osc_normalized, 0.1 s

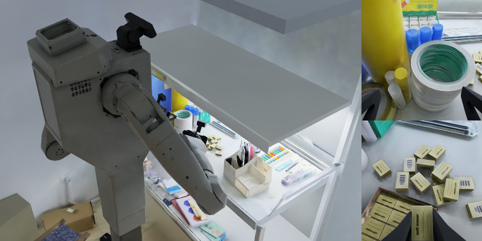R 473 8 65, 69 36 -63, 46 -89 -1, 22. L 435 243 128, 92 -1 -39, 0 -100 1, 89. Camera -546 -1255 1308, 47 68 -56, 82 -58 0

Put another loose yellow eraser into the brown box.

[-0.016, 0.056, -0.003, -0.004, 0.022, -0.009, 0.65, 0.000, 0.000, 0.000, 0.000, 0.000, 0.000, -0.98]
